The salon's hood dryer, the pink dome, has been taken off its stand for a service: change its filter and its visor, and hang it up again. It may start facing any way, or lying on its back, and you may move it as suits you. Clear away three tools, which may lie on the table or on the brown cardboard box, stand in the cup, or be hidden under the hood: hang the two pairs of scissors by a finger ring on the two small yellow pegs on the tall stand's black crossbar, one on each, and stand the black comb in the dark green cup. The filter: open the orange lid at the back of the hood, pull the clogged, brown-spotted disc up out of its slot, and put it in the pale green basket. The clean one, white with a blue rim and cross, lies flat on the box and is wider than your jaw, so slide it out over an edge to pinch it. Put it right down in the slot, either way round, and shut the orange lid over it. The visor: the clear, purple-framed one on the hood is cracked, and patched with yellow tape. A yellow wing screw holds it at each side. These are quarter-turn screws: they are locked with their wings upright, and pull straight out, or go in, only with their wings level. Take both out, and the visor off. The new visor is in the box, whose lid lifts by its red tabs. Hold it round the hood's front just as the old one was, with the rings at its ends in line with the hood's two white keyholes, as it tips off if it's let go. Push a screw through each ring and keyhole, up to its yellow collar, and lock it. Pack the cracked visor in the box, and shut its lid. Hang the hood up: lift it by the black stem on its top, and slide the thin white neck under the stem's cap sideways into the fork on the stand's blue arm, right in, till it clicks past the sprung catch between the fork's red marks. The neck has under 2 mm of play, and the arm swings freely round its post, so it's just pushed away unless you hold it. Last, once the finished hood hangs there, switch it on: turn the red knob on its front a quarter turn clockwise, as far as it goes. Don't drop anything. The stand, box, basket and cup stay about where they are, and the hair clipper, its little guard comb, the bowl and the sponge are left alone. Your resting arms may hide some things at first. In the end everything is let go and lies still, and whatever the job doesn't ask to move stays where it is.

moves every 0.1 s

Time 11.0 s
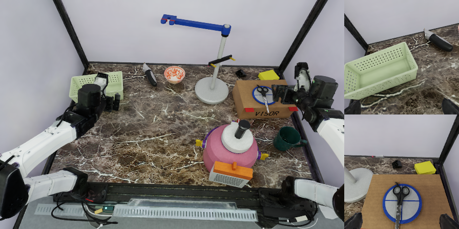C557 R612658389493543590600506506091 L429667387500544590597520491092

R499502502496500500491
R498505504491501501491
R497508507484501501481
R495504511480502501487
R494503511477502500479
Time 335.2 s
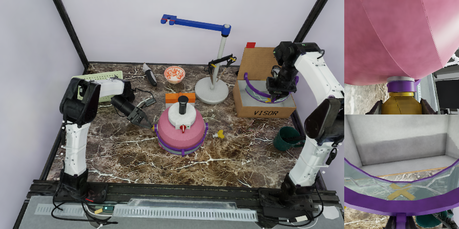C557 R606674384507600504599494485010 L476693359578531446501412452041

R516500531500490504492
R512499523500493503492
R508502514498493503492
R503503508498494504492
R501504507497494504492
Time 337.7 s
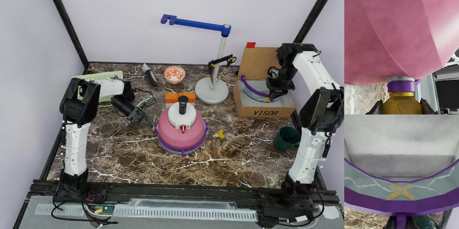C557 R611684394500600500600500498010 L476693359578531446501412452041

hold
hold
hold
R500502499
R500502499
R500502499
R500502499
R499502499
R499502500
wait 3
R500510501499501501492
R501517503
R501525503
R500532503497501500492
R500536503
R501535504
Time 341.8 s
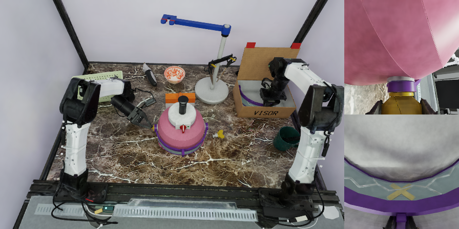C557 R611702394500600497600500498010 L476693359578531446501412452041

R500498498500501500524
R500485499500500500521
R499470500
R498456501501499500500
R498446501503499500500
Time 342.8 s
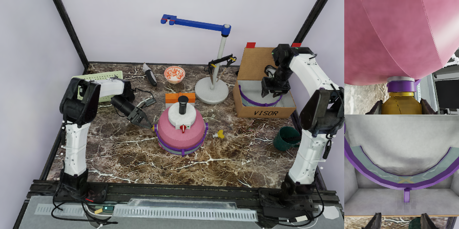C557 R609685398502600509600499498045 L476693359578531446501412452041

R471425538535496498507
R472427542535497499510
R473428542536498499506
R480439533529499500509
R478436534530500501506
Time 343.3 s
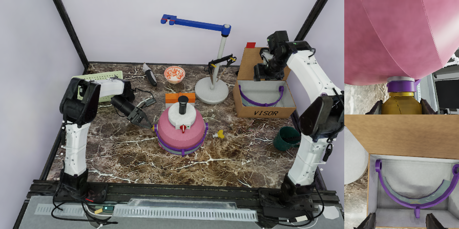C557 R598669411503592540600496502060 L476693359578531446501412452041

R477431536532500502500
R481436531528500502500
R477432534530500503500
R477427537532501503500
R482434531529502503500
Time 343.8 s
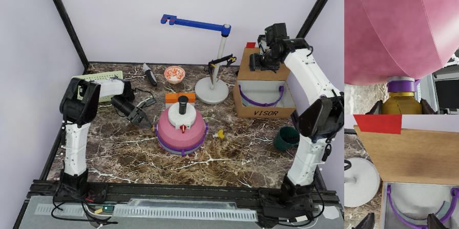C557 R593660420502582557600497502062 L476693359578531446501412452041

R483440531527502503500
R487451528523502503500
R489453527522503503500
R489456526521502503500
R488461523518502502500
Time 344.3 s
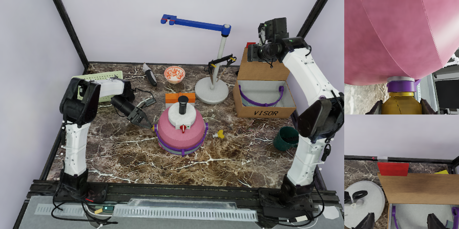C557 R590650429502569573600498499062 L476693359578531446501412452041

R490467521515501502500
R491471520512501501500
R493472519511501501500
R494472517510501501500
R494474515509501501500
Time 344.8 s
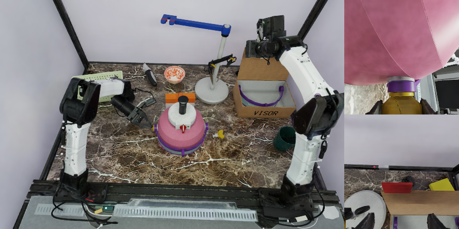C557 R588648434502565576600499498062 L476693359578531446501412452041

R495475513509501501500
R496476510508500500500
R496478506507500500500
R497477505507500500500
R497477504507500500500
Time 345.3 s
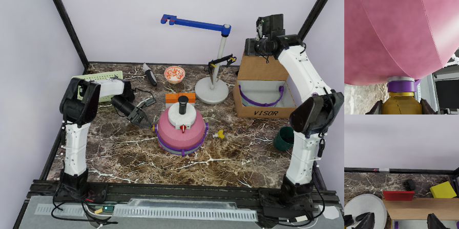C557 R588648436502564577600500498062 L476693359578531446501412452041

R497477504507500500500
R497478504507500500500
R497480503506500500500
R497486502504500500500
R497491501
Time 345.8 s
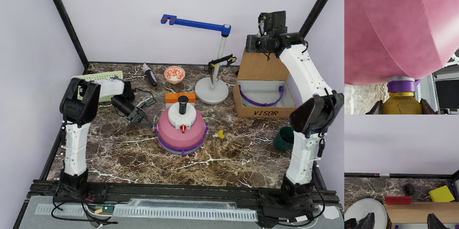C557 R588643437502560580600500497062 L476693359578531446501412452041

R497496501
R498501501
hold
hold
hold
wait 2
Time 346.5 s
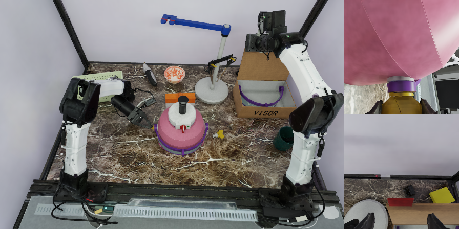C557 R587642437502559580600500497062 L476693359578531446501412452041

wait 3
R500505505
R500510510
R500514513500500500495
R500514513500500500495
R501509511501500500495
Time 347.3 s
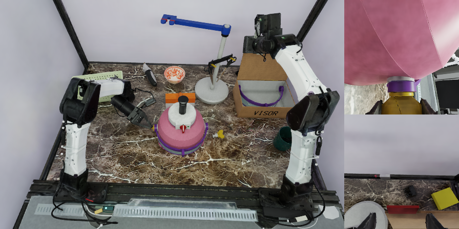C557 R587648441502560580600500497058 L476693359578531446501412452041

R502502508
R502500507
R503501507
R502502507
R502504508
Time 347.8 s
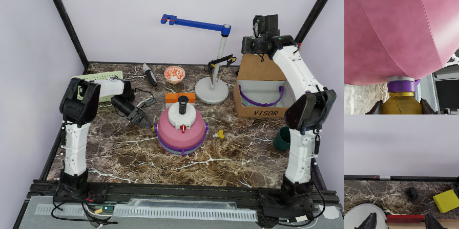C557 R586650443502560580600500497057 L476693359578531446501412452041

R502503507
R502502505
R502501503
R503501501
R503501501
R503500500500499500495
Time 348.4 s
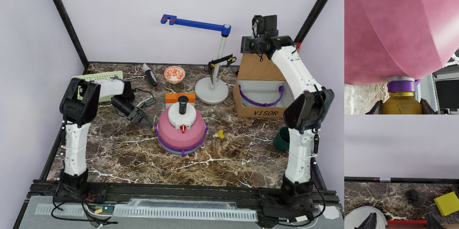C557 R586650445502559581600500498057 L476693359578531446501412452041

R503500500500499500495
R503501500500499500495
R502501500499499500495
R502501500499499500495
R501501499499500500495
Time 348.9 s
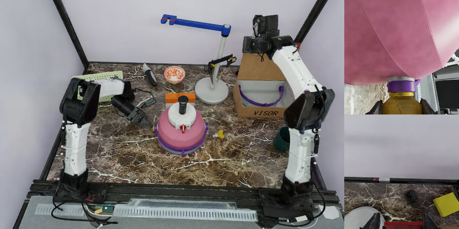C557 R587650445502559581600499498048 L476693359578531446501412452041

R500501499499500500495
R499501499499500500495
R499501499499500500495
R499501499499500500495
R499501499500500500495
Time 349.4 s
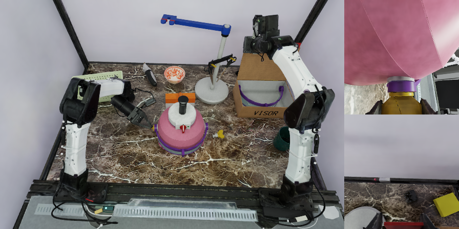C557 R587650445502559581600500498043 L476693359578531446501412452041

R500501499500500500495
R499501499500500500495
R500501499500500500509
hold
hold
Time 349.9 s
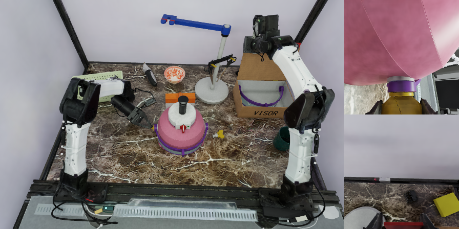C557 R587650445501559581600500498043 L476693359578531446501412452041

hold
hold
hold
R500501498
R500501497
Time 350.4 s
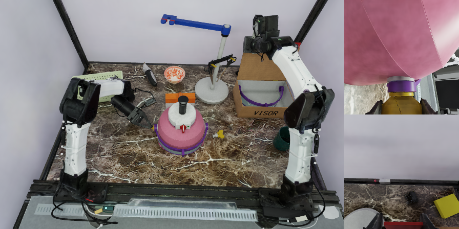C557 R587650446501558582600500498042 L476693359578531446501412452041

R501501497
R501501497
R501501497
R500501497
R501501497
R501501497
R501501497
R501501498
R501501498
R501501498
R500501498
hold
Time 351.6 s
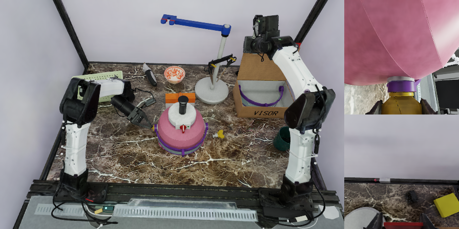C557 R587650445501558581600500498042 L476693359578531446501412452041

hold
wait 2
R501500491
R500498482
R500498472
R501498468
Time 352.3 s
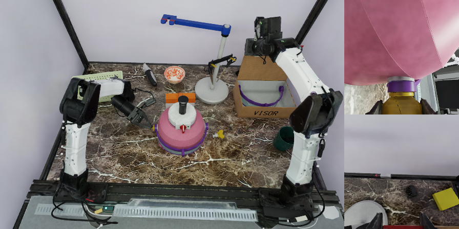C557 R587649438501560580600500499042 L476693359578531446501412452041

R501501469
R501502471
R501504473
R501505474503502500500
R501503486503502500500
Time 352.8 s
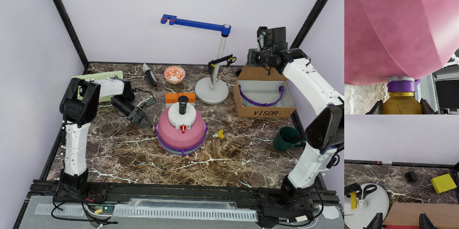C557 R586650422500562579600499501042 L476693359578531446501412452041

R501503489504503501500
R501501493505503501500
R501503490505503501500
R501501495504503501500
R501499499505503501500
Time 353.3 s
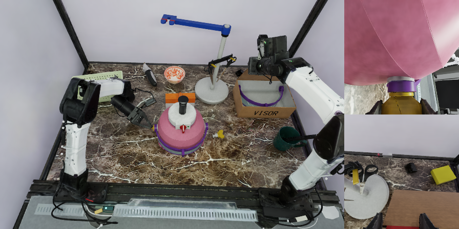C557 R586653415500563578600498501042 L476693359578531446501412452041

R501497502506503502500
R501498501506503502500
R501497501506504502500
R501496502506504502500
R501495503507504502500
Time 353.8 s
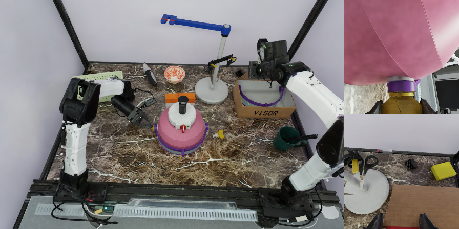C557 R586655412500564577600498502042 L476693359578531446501412452041

R501494503507504502500
R501492506507504502500
R501490509507504502500
R501489511507504502500
R501489511507504502500
R501489511507503502500
R501489511507504502500
R501489511507503502500
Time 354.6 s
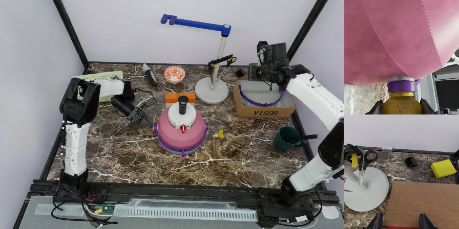C557 R586656410501564577600497501042 L476693359578531446501412452041

R501489510507503502500
R499490509506502503500
R496494506504500503500
R496498504502499502500
R496500501
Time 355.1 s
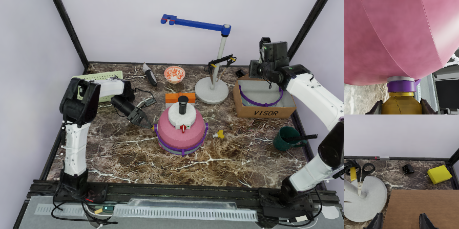C557 R587653412504558581600499497042 L476693359578531446501412452041

R497502500
R497504499
R497504499
R497504499
R497503499
R498502499
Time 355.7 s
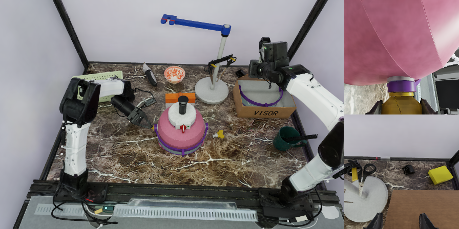C557 R587653412503558581600499497042 L476693359578531446501412452041

R498502499
R499502499
R499502499
R500502499
R500502499
R500502500
hold
R507506500495500500490
R515509500491500500490
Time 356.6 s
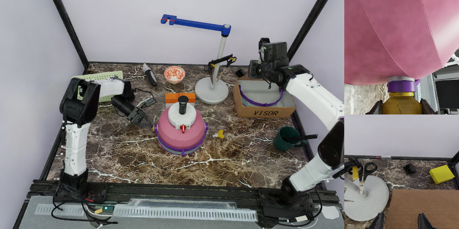C557 R586655412502560580600499498036 L476693359578531446501412452041

R523512501487500500469
R529508503486500500474
R532506502487501499484
R525505499489500499500
R513507487489498499500
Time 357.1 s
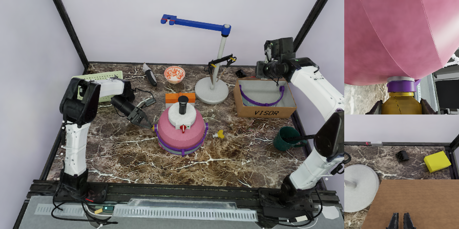C557 R595660413503572569600500496005 L476693359578531446501412452041

R506509478489498499500
R504516470486498500500
R505521464484499500500
R504517469487500500500
R505521468489500500500
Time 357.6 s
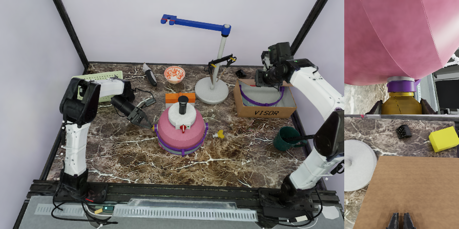C557 R595670404501583556600499499005 L476693359578531446501412452041

R505521469493501500500
R505514475496501500500
R504515479
R503513487504501502500
R502510490505501502500
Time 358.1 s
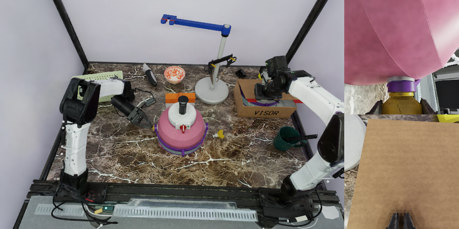C557 R597682393502589546600498499005 L476693359578531446501412452041

R500508495505501502500
R499504501507501502500
R499499503507502502500
R499500502507501502500
R499497504507501502500
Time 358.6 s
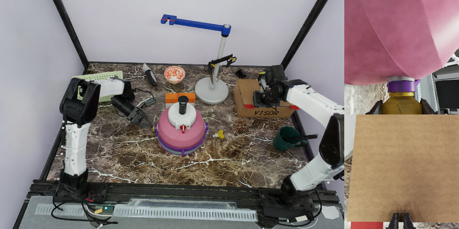C557 R597689391502589546600498499005 L476693359578531446501412452041

R499495504507501502500
R499496503506501502500
R499495504506501502500
R499497503506501502500
R499495503505501502500
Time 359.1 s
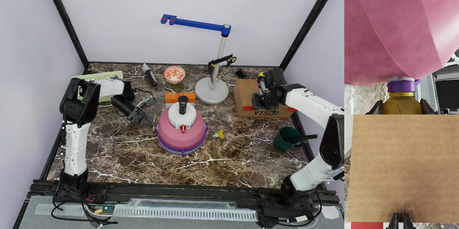C557 R597692391502587549600498499005 L476693359578531446501412452041

R499498502504501502500
R499501502503501502500
R499503501503501501500
R500503500
R500503498
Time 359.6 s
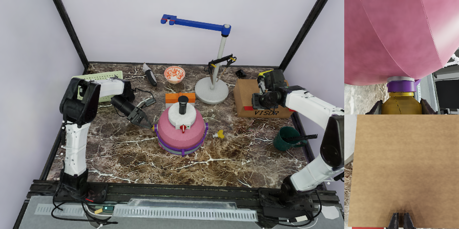C557 R597692393501585552600499499005 L476693359578531446501412452041

R500504497
R500504496
R500504496
R500504495
R501504495
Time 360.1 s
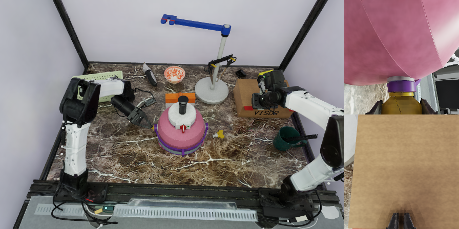C557 R597692393501585553600499499005 L476693359578531446501412452041

R500504495
R500504495
R500503495
R501504495
R501492495
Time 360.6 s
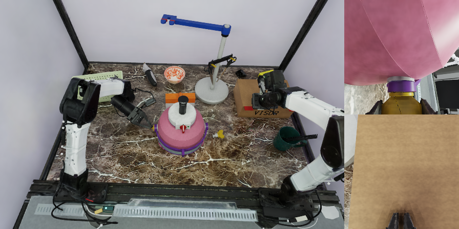C557 R597692393501584554600500498005 L476693359578531446501412452041

R501480496
R500474496
R500467498499498500500
R497465501502492500507
R495463504505487500508
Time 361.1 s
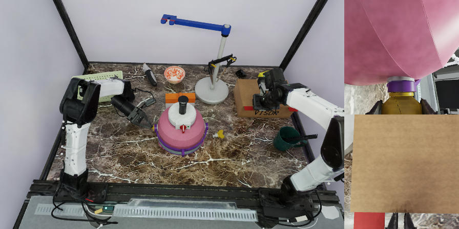C557 R596690388501589545600499501008 L476693359578531446501412452041

R492465502507480499514
R490467500507475498509
R488470498507471498513
R486475495506469498508
R485479492505469498513
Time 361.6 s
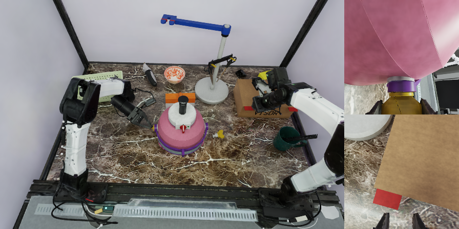C557 R592687385491590544597498525026 L476693359578531446501412452041

R485483489505469499509
R484487487504468499513
R483490485504468500508
R482492484504467501512
R482493484504468502508
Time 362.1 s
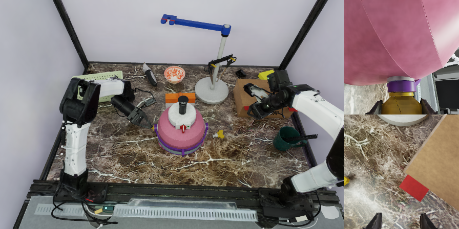C557 R586688377476591535581499559046 L476693359578531446501412452041

R481493484504468503513
R480493485505467504509
R479495486505467505514
R478497485505467506509
R477500487505467508507
